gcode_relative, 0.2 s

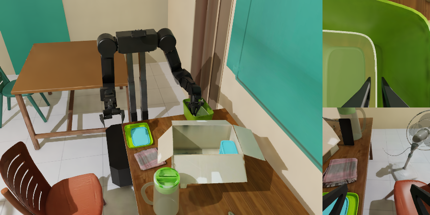R 440 -230 172, 92 -1 -39, -2 -100 -1, 99. L 328 314 65, 47 -17 -87, 10 -97 24, 17. Camera 1658 -246 1105, -80 20 -57, 24 97 0

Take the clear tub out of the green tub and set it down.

T2 G91 G1 X-0.1 Y0.9 Z0.1 A0.1 B0.2 C-0.1 S0.0
